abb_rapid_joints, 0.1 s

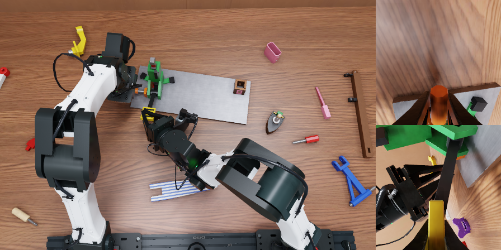R joints 54 122 48 60 14 107, 344 138 82, 76 61 -22, -31 4 -95, 10. L joints -7 120 85 -41 -1 -88, 446 200 37, 25 -2 -97, 96 -15 25, 15. Camera 27 32 912, 33 -1 -95, -2 -100 0
T_ROB_R: MoveAbsJ [53.6,121.6,48.0,60.1,14.2,106.7], vmax, fine, tool0;
T_ROB_R: g_MoveTo 10.5;
T_ROB_L: MoveAbsJ [-7.3,119.7,85.2,-40.7,-1.3,-88.1], vmax, fine, tool0;
T_ROB_L: g_MoveTo 15.4;

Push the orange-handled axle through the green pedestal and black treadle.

T_ROB_R: MoveAbsJ [53.7,121.3,48.5,59.1,14.1,107.1], vmax, fine, tool0;
T_ROB_R: g_MoveTo 0.0;
T_ROB_L: MoveAbsJ [-7.4,119.6,84.5,-40.0,2.6,-87.6], vmax, fine, tool0;
T_ROB_L: g_MoveTo 0.0;
